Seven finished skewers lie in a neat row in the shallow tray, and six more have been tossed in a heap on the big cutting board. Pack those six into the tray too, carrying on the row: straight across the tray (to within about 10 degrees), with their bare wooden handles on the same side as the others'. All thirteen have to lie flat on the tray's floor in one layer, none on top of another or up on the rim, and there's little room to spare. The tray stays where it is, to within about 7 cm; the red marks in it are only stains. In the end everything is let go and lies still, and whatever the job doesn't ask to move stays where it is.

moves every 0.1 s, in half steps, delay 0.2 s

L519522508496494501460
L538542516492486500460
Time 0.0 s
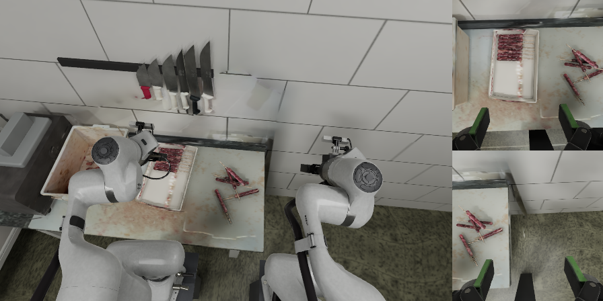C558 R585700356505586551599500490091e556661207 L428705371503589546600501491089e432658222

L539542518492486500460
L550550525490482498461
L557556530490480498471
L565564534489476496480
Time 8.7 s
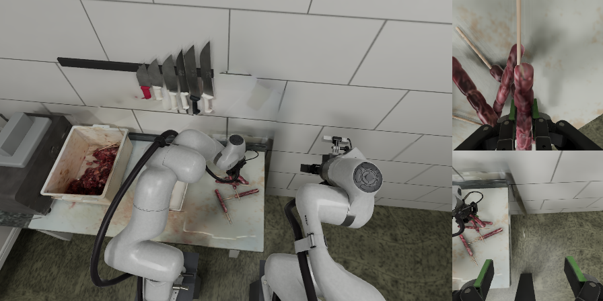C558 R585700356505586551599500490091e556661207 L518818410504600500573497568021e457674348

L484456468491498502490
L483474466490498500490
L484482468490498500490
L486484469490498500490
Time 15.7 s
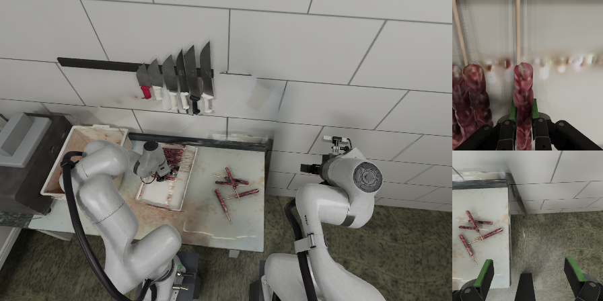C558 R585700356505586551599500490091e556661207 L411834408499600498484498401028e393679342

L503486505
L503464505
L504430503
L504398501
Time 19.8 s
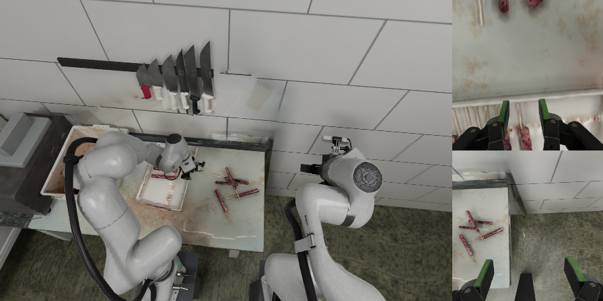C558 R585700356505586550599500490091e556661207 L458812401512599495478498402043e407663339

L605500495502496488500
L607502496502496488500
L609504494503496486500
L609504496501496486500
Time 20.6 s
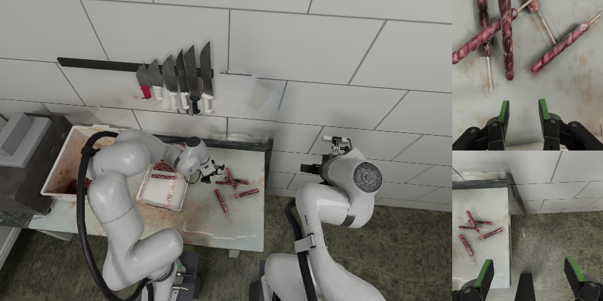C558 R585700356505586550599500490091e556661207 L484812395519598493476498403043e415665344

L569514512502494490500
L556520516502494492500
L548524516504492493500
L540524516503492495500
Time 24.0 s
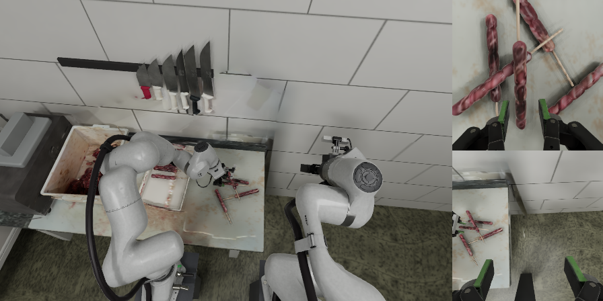C558 R585700356505586550599500490091e556661207 L500824396530595491475499403043e418681354

L516534503
L511520504
L505510505
L503504507
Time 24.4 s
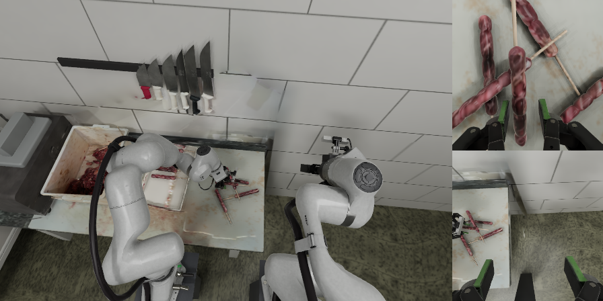C558 R585700356505586550599500490091e556661207 L503830395531595491474499403043e421685356

L503504505500500500460
L504504503500500500460
L504504501500502500460
L502504500500502500470
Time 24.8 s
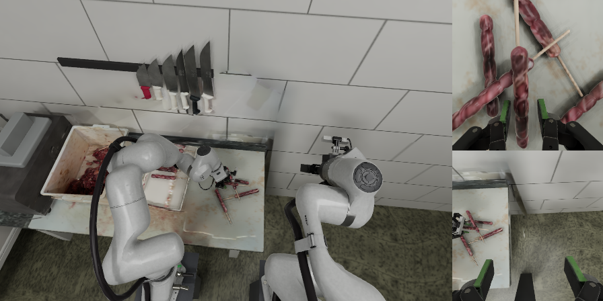C558 R585700356505586550599500490091e556661207 L503830396531595491474500403026e421685356

L502478500500500500478
L502454500500500500480
L502420500500500500480
L498388498500500500480
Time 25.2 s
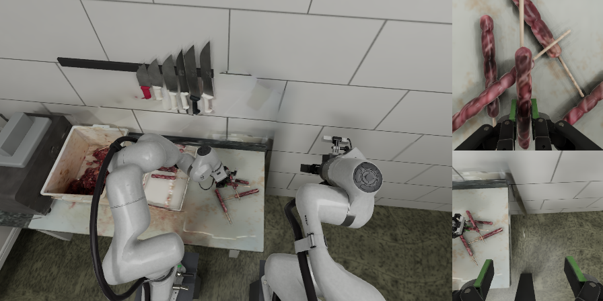C558 R585700356505586551599500490091e556661207 L504829397532595492474501404020e421684356

L488378491
L475382481494502507490
L469416473494502509490
L470448469494502507490
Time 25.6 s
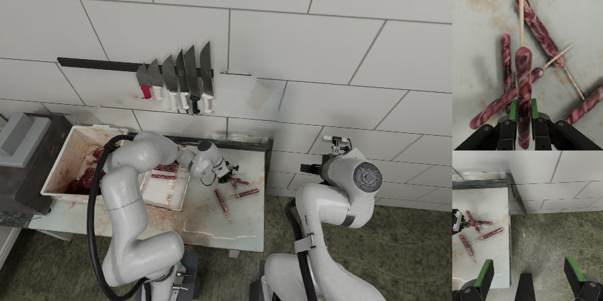C558 R585700356505586551599500490091e556661207 L506815400534594494475503403020e419679353

L474472468494502507490
L478482469493502505490
L481484474493502505490
L482482478493502505490
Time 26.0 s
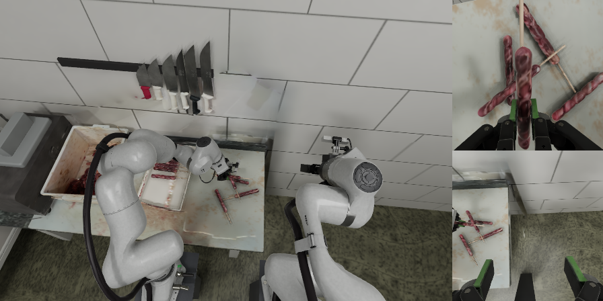C558 R585700356505586551599500490091e556661207 L505812398533594494475502403020e417674350

L483482482495502505490
L486484489
L491490494
L496496497
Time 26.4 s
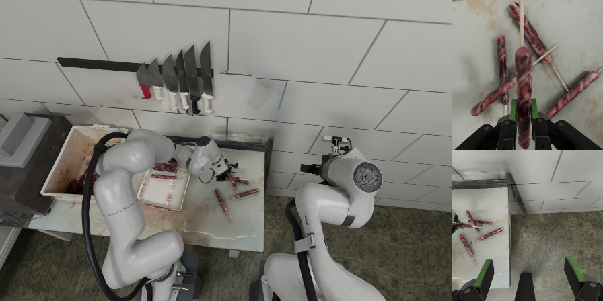C558 R585700356505586551599500490091e556661207 L503810396531595491474499403020e417672349

hold
L504502501
L505504503
L505504503
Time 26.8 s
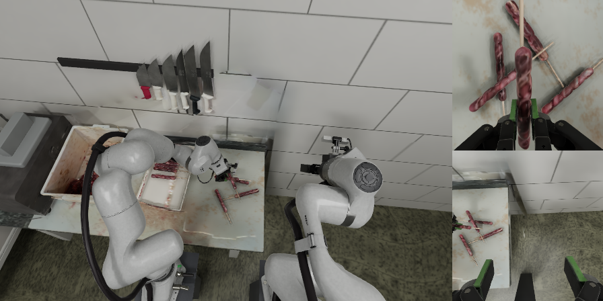C558 R585700356505586551599500490091e556661207 L502810396530595491474499404020e416671348

L505504503
L505504503
L505504503
L505504503
L505504503
L474504505502498500490
L444504505503498505490
L442504506
L420502504503496507490
L406498501504496509490
L392496498504496511490
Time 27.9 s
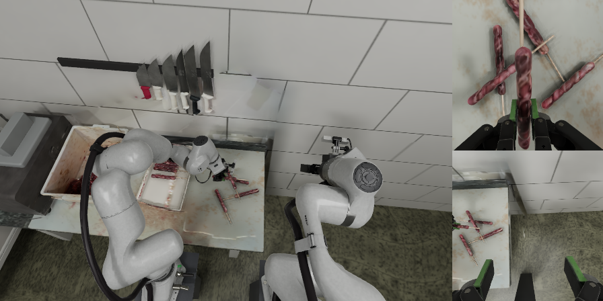C558 R585700356505586551599500490091e556661207 L497811397530595491475499403020e414670347

L411492496504498511490
L409492494506498511490
L406492493505498513490
L395494493505498513490
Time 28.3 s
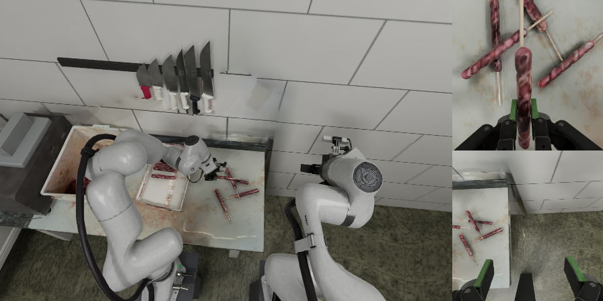C558 R585700356505586551599500490091e556661207 L484811398527596492478499403020e410668344

L414492492506500511490
L409494494506500511490
L406494493505498513490
L395496493505498513490
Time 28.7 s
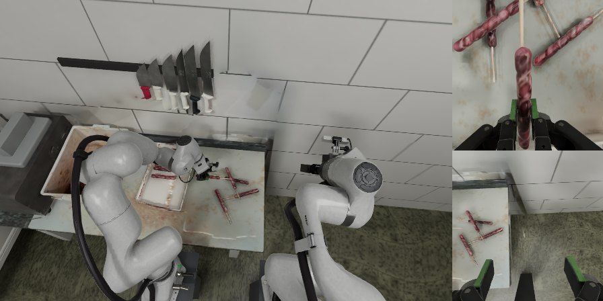C558 R585700356505586551599500490091e556661207 L472812399523597494479499402020e408665341

L414494492506500511490
L410494492505500513490
L406494493505500513490
L395496493505500515490
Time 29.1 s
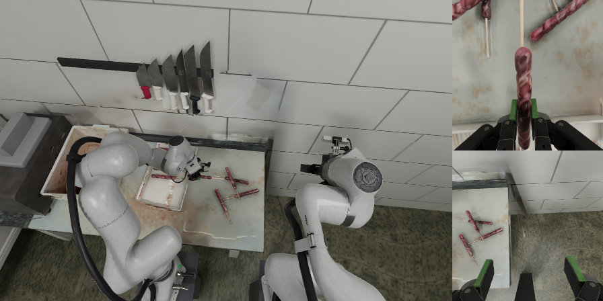C558 R585700356505586551599500490091e556661207 L460812399520598495482498402020e405663338

L414494492505500513490
L410494490505500513490
L408496489505500513490
L398496491505500513490
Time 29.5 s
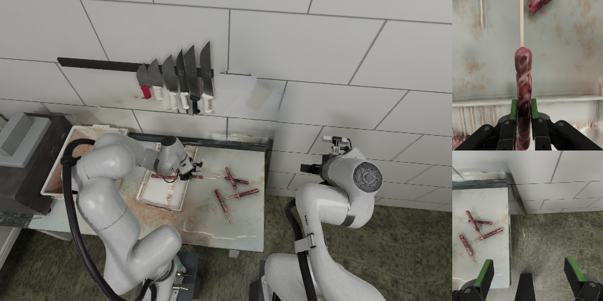C558 R585700356505586551599500490091e556661207 L450812400516599496484499401020e404662336

L416494491504500511490
L414494490504500511490
L410496490503500513490
L400496492503500515490
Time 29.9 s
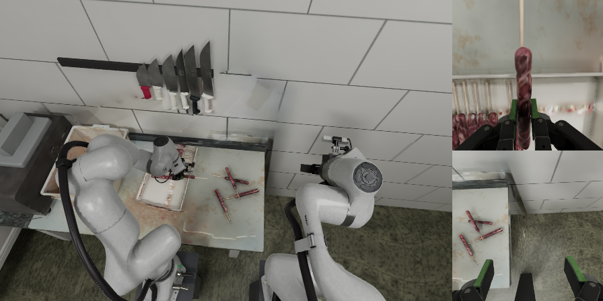C558 R585700356505586551599500490091e556661207 L436813400512599497486499401020e402660334

L418496491503502513490
L413498494503502513490
L409500496503500513490
L398502499503500513490
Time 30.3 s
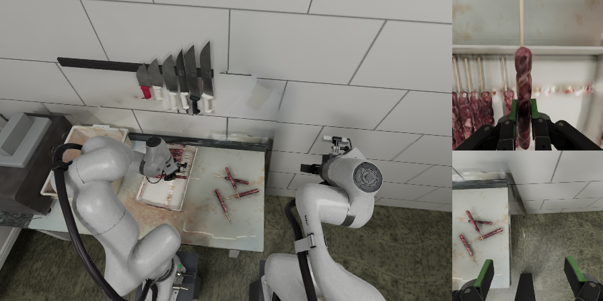C558 R585700356505586551599500490091e556661207 L425813400507600498487499401020e400660332

L418502499504502511490
L418514499504502511490
L418526499504502509490
L433528500505502507490
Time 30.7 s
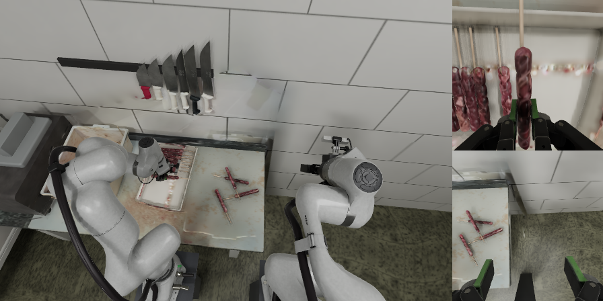C558 R585700356505586551599500490091e556661207 L413814400503600498489498401020e399660331

L452542504503502505490
L472554506
L488564508504504501490
L496572509504504499490
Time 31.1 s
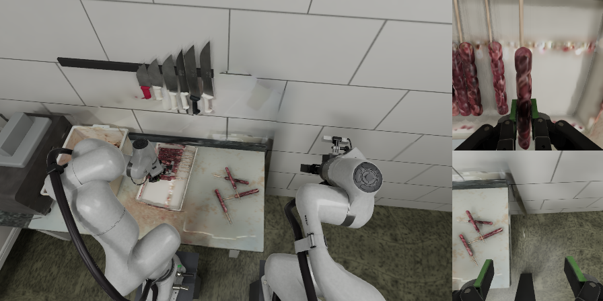C558 R585700356505586551599500490091e556661207 L405817399500600498490498401020e397662332

L500576508
L502578509
L502574509
L502570509
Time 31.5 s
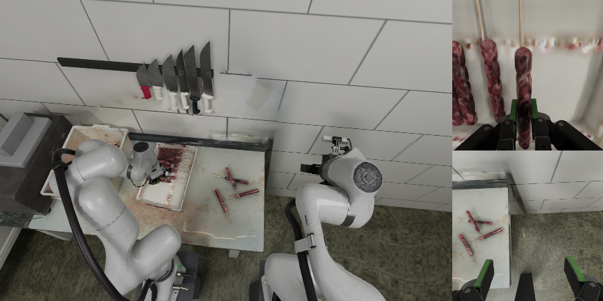C558 R585700356505586551599500490091e556661207 L404827399500600497488497401020e396668337

L502552509506498501490
L500536508506498501490
L503522525506500501490
L506514542
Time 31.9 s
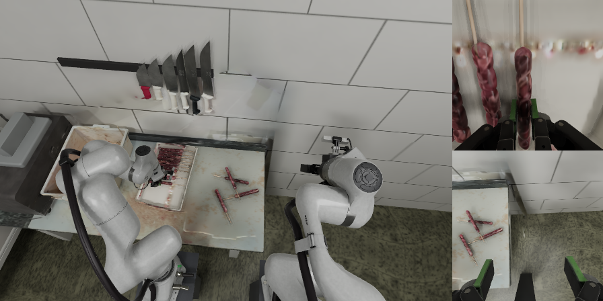C558 R585700356505586551599500490091e556661207 L405833400500600497488497401020e396673341

L508512551
L512514551
L509516535
L507518518
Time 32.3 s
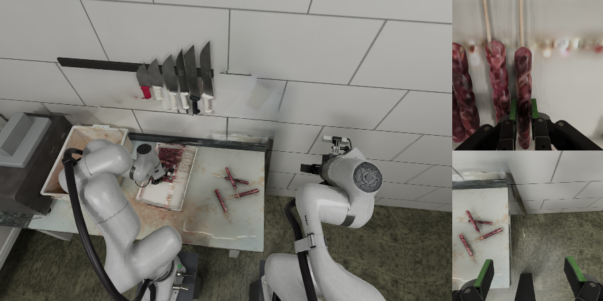C558 R585700356505586551599500490091e556661207 L405832406500600500487500401020e396674342

L505518505
L504518499
L504518499498496498514
L504518499498496498508
